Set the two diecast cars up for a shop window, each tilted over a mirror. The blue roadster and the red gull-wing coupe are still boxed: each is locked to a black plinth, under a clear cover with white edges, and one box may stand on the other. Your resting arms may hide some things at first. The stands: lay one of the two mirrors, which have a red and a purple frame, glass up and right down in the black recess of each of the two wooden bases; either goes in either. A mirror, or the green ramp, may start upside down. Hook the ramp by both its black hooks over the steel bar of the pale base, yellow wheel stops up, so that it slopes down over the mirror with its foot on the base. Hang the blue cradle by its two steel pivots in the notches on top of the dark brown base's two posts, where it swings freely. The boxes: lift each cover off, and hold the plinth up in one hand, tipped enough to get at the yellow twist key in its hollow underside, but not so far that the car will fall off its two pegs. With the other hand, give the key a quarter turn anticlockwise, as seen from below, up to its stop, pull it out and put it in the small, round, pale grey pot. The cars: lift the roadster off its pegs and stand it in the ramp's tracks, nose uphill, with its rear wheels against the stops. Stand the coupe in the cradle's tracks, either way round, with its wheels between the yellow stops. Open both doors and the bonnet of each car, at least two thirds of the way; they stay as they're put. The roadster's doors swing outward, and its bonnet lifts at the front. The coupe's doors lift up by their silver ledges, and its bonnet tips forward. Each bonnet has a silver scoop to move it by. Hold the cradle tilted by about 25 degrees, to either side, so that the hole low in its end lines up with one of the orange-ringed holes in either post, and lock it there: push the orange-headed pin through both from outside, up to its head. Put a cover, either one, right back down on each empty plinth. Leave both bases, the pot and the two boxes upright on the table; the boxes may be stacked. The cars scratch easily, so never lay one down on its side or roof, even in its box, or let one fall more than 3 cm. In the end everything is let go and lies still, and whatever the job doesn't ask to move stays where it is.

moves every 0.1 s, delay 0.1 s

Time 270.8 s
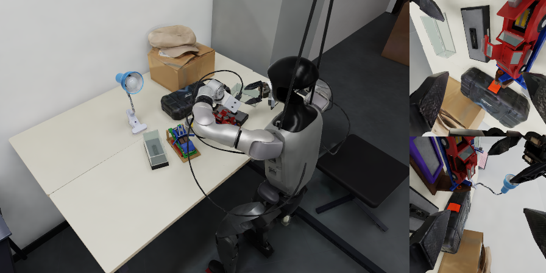C545 R542703515406518472485402485082e615685501 L517701499522583551444554437082e498663428

L499505492
L500512495
L498512496
L498512496
L498512496
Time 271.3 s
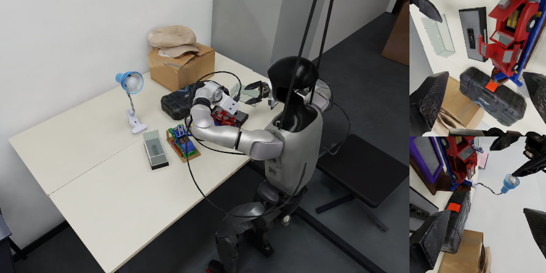C545 R542703515406518472485402485082e615685501 L516702496523582552444555438082e497663425

L498512496499500501500
L497512496
L498509497
L499507498
L500505498
